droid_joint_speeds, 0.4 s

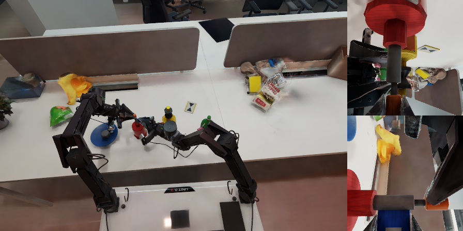R joints 52 125 66 60 -5 -92, 364 165 139, 55 83 -1, 1 1 100, 29. L joints 5 101 86 -66 49 -100, 365 199 182, 14 -75 -64, 98 19 -1, 14. Camera -153 14 913, 57 -2 -82, -6 -100 -2

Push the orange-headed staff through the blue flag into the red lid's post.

[0.00, 0.00, 0.00, 0.00, 0.00, 0.00, 1.00, 0.00, 0.00, -0.04, 0.04, 0.01, -0.03, 1.00]
